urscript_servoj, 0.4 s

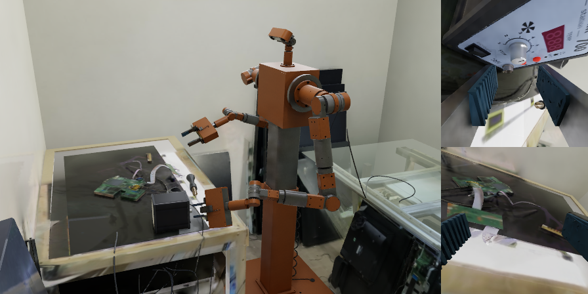R joints 72 -67 -81 -128 16 41 -8, 388 -394 164, 93 1 -36, 12 -95 29, 88. L joints -87 -75 106 -106 -58 44 -21, 522 224 58, 58 -72 -38, -4 -50 87, 39. Camera 945 1677 896, -32 -88 -34, -94 34 0
servoj([1.2542, -1.1640, -1.4161, -2.2306, 0.2776, 0.7242, -0.1367]) # right
rq_move(0) # right
servoj([-1.5232, -1.3040, 1.8427, -1.8493, -1.0196, 0.7697, -0.3717]) # left
rq_move(143) # left

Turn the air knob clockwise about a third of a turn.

servoj([1.2605, -1.1657, -1.4164, -2.2350, 0.2776, 0.7338, -0.1378]) # right
servoj([-1.5661, -1.3101, 1.8497, -1.7996, -1.0370, 0.7677, -0.3585]) # left
rq_move(158) # left
